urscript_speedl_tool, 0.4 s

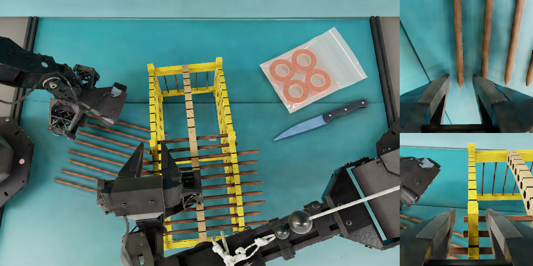R -81 504 130, -10 31 94, 99 0 10, 27. L -262 682 256, -1 100 1, -27 0 -96, 20. Camera 694, -1 96 29, 100 1 0

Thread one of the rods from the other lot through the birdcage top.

speedl(in_tool([0.001, 0.000, -0.001, -0.01, 0.00, 0.01]), a=5) # right
rq_move(255) # right
speedl(in_tool([-0.001, 0.001, 0.007, 0.00, 0.00, 0.00]), a=5) # left
rq_move(175) # left
